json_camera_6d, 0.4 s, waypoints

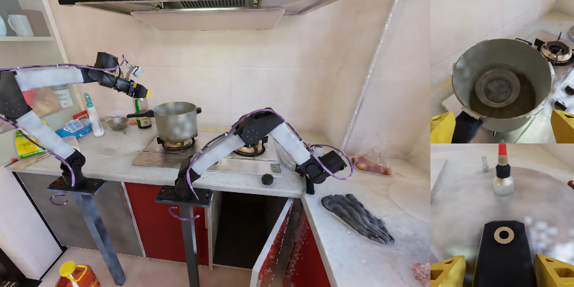R 418 96 862, 28 -11 95, 95 16 -26, 55. L -329 -242 900, 72 11 68, 60 37 -71, 78. Camera 542, 0 -88 -48
{"right": {"position": [0.418, 0.096, 0.862], "rotation": [0.124, -0.980, -0.154, 0.952, 0.161, -0.260], "gripper": 0.055}, "left": {"position": [-0.329, -0.242, 0.900], "rotation": [0.333, -0.922, -0.199, 0.604, 0.371, -0.706], "gripper": 0.078}}

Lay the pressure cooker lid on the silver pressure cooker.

{"right": {"position": [0.403, 0.106, 0.870], "rotation": [0.209, -0.965, -0.160, 0.947, 0.241, -0.214], "gripper": 0.000}, "left": {"position": [-0.329, -0.242, 0.901], "rotation": [0.338, -0.919, -0.202, 0.596, 0.375, -0.710], "gripper": 0.079}}
